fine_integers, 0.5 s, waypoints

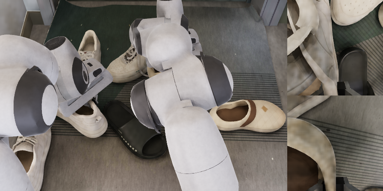R 652 -146 112, -24 -12 -96, 18 -98 8, 6. L 487 140 132, -8 -27 -96, 65 -74 16, 5. Camera -170 -31 1133, 57 0 -82, 0 -100 0
65174,-14610,11179,30015,2591,-3894,564,48665,13958,13236,27266,9962,-2407,473

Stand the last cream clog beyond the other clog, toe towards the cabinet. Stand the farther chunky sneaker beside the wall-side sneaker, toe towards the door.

66168,-18611,16179,29217,6048,-3618,0,44666,14464,14236,28097,7642,-2637,0
